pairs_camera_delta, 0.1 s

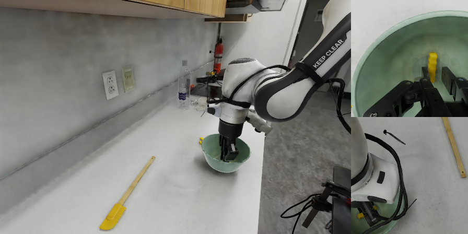R 177 153 620, -1 89 45, 2 45 -89, 24. Camera 456, 1 -88 -47

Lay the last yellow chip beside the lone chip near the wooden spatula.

position x=-1 y=+0 z=+2 rotation rx=+1.0 ry=+1.5 rz=+0.7 grip=-1
